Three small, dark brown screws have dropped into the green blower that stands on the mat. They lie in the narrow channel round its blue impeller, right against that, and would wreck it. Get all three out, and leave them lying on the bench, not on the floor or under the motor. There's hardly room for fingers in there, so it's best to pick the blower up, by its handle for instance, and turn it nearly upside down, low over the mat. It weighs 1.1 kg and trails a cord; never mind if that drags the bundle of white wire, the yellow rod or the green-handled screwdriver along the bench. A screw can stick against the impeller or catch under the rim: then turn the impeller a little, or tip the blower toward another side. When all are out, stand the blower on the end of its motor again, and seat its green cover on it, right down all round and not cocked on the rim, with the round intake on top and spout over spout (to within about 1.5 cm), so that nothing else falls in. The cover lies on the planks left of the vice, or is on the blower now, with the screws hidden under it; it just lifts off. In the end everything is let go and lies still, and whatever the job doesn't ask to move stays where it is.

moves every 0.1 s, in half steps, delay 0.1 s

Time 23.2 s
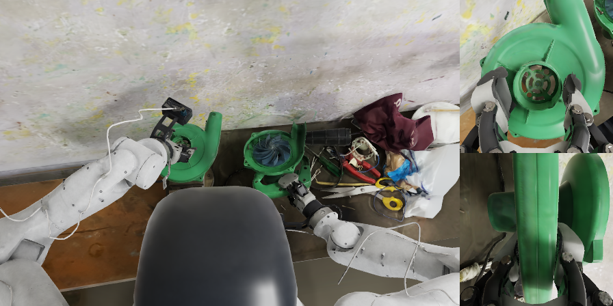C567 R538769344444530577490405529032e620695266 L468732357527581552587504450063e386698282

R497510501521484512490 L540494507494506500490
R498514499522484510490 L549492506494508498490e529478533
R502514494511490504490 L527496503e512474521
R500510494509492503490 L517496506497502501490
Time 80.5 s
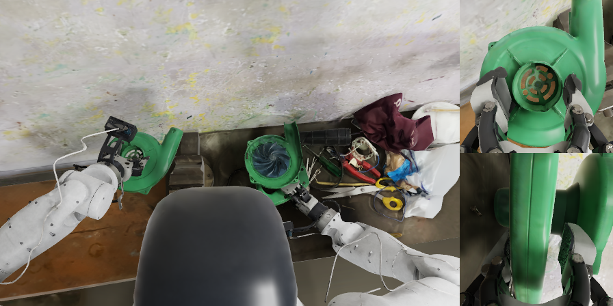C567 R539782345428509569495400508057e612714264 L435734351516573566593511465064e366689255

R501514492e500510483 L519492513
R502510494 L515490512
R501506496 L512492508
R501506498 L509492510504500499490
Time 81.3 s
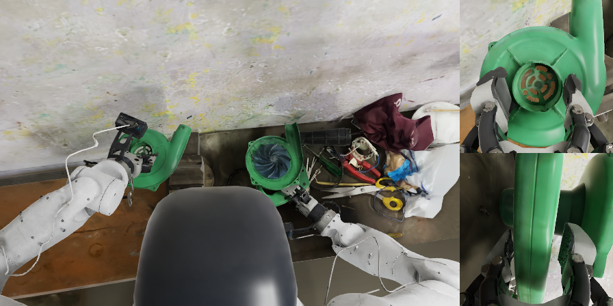C567 R539784344428511568495401510057e612715262 L440734353517573566593511464064e369692260

R501500498501500498460e501504490 L501494504
R500500500500500500460e501504490 L501494504
R502502501498500499462 L501494504
R503502499498500499462 L501492504
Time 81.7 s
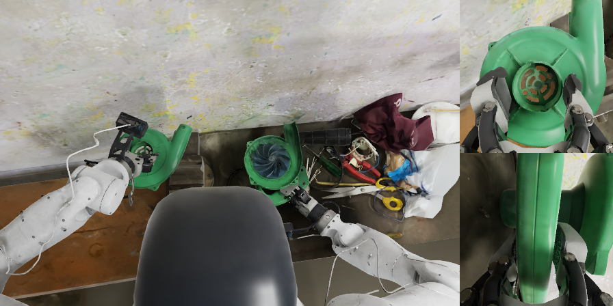C567 R538784344428510568495401510039e612716261 L440733353517573566593511465064e369692261

R503502499501500498462 L501494504
L501494504
hold
hold
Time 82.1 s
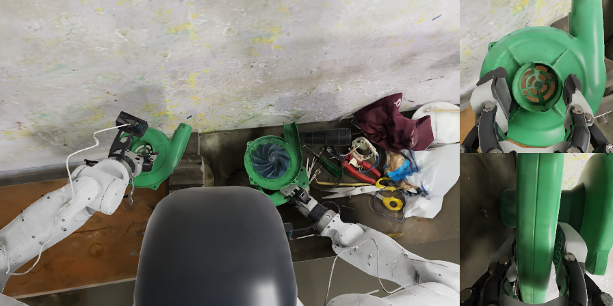C567 R538784344428510568495401509039e612716261 L441733353517572567593511465064e369692261

hold
hold
R502464501490508503490
R502424501482514504490
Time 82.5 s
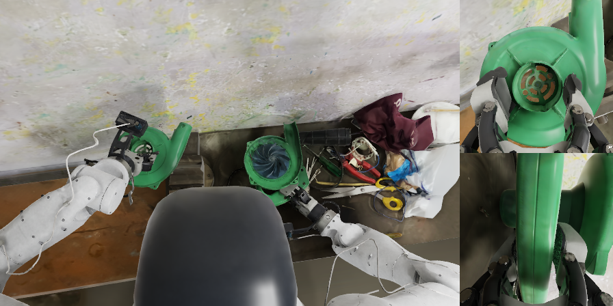C567 R539783344428512569495401511038e613714260 L441733354517572567593511465064e369692261

R501424498478518509490
R492440499476520513466
R485450499476520515468
R483448500478520516468
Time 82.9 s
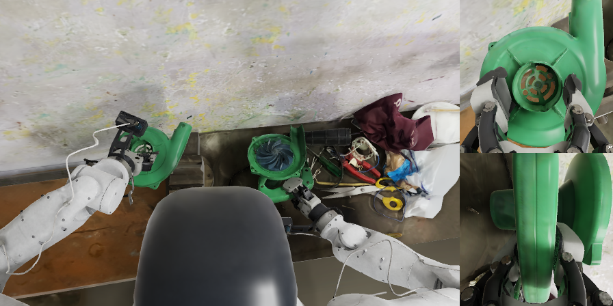C567 R541776343439524575501405532032e619705257 L441733354517572567593511465064e369692261

R482446502479520518468
R482446502480520521490
R480448502480520521490
R478446503482520521490
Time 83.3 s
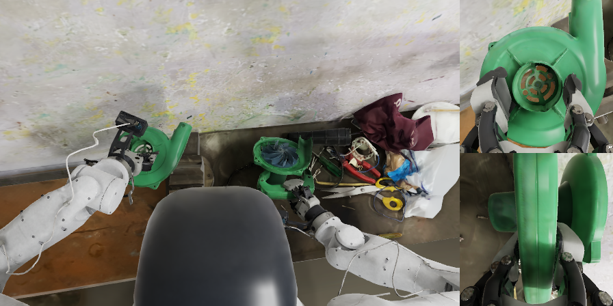C567 R540772341449536578517415550032e621700255 L441733354517572567593511465064e369692261

R477444505483520519490
R477444507483520519490
R478442509480518514490
R476442509479516512490
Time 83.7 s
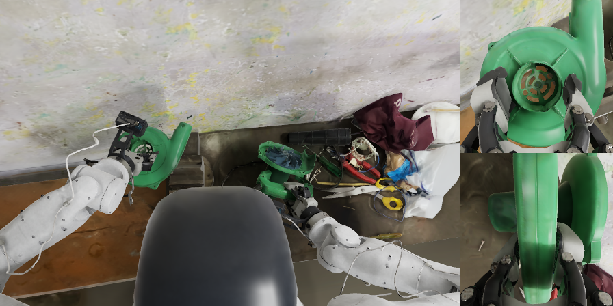C567 R539770338458548577533429562032e622698255 L441733354517572567593511465064e369692261

R478434509479514512490
R477430511477514511490
R479426512478514509490
R478424514478512509490
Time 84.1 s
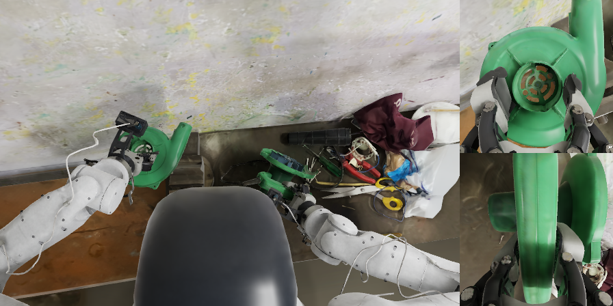C567 R538765336465565567544448573032e622696256 L441733354517572567593511465064e369692261

R475428512477510511490
R476432513477512511490e491518520
R478438514478510509490e487526525
R479446512475510510490
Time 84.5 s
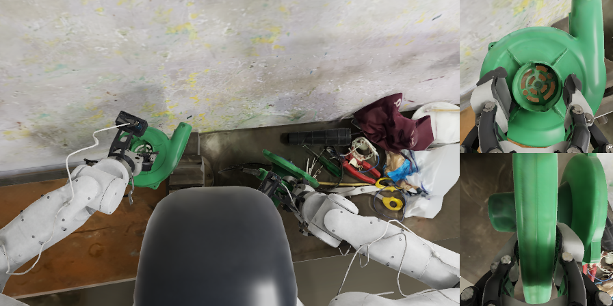C567 R537758334468579553553469579032e621696259 L441733354517572567593511465064e369692261

R483454511471510509490
R486452516474510508490
R488454521475510510490
R490458518475510512490
